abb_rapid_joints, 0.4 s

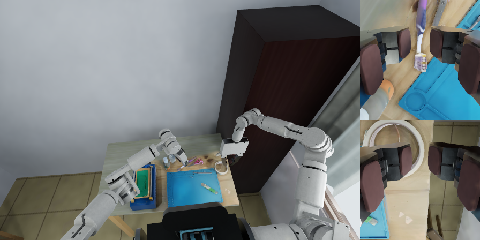R joints -154 -63 -49 74 -54 65 30, 548 -338 65, 0 0 -100, -5 -100 0, 32. L joints -147 -105 154 -64 -43 87 -13, 598 -19 63, 15 -22 -97, -82 -57 0, 36. Camera -77 33 1257, 67 -4 -74, -10 -99 -3
T_ROB_R: MoveAbsJ [-153.9,-63.3,-48.8,73.7,-54.2,65.2,30.0], vmax, fine, tool0;
T_ROB_R: g_MoveTo 32.5;
T_ROB_L: MoveAbsJ [-146.8,-105.2,154.2,-63.9,-42.5,87.0,-12.8], vmax, fine, tool0;
T_ROB_L: g_MoveTo 36.5;

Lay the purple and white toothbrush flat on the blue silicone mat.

T_ROB_R: g_MoveTo 36.9;
T_ROB_L: g_MoveTo 38.6;
